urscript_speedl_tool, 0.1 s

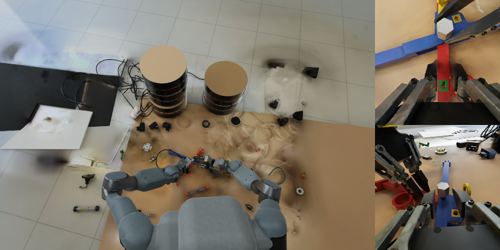R 36 1467 369, -90 35 26, 28 -1 96, 31. L 4 1496 339, 35 86 37, 75 -2 -66, 18. Camera 1517, 0 92 40, 100 0 0

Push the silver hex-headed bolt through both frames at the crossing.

speedl(in_tool([-0.003, 0.002, -0.002, 0.00, 0.00, 0.00]), a=5) # right
rq_move(177) # right
speedl(in_tool([-0.004, 0.000, 0.002, 0.00, 0.00, 0.00]), a=5) # left
rq_move(179) # left
